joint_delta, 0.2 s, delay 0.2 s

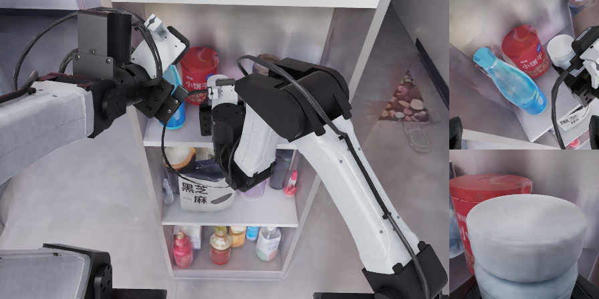R joints 37 147 63 79 30 0, 485 42 -287, 99 12 -8, 12 -99 4, 51. L joints -9 65 36 -3 5 31, 351 149 -120, 83 -22 -51, -46 -79 -40, 94. Camera -156 36 283, 65 -1 -76, 1 -100 2

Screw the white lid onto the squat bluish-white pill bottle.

R514634689442786535483 L491511498498498514501
